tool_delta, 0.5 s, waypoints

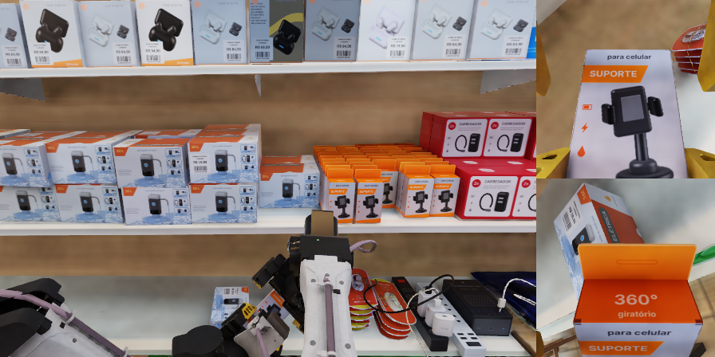R 22 408 580, -36 71 61, 70 64 -33, 87. L -14 438 554, 46 -4 89, 69 65 -33, 50. Camera 577, 0 26 96, 100 0 0

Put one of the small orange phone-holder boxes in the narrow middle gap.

R502502502499500502499 L500500500500500500459
